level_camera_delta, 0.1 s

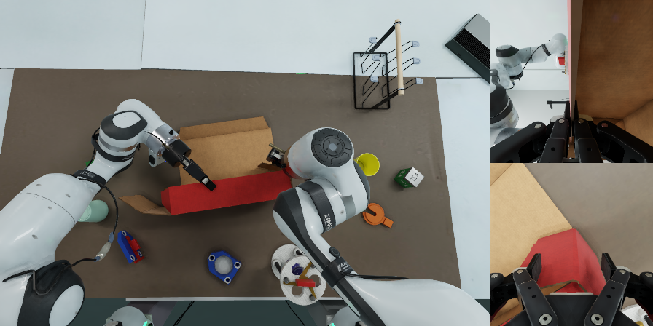R 142 742 93, -4 100 3, 88 5 -48, 74. L -80 715 38, 73 1 -68, -1 100 0, 4. Camera 882, 2 99 15, 100 -2 0

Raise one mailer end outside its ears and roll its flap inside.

R495497491500499498499 L502501500500500499496
